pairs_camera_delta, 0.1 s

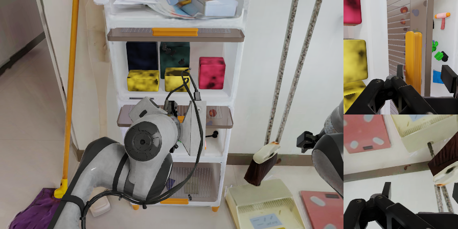R 427 111 795, 14 44 88, -96 -15 23, 89. L 9 28 828, 18 -6 98, -3 100 6, 60. Camera 947, 0 -83 -56

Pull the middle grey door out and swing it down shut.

R: rotation rx=+0.0 ry=+0.0 rz=-0.1 grip=+1 | L: position x=-7 y=-5 z=+3 rotation rx=+0.8 ry=+0.2 rz=-0.9 grip=+1
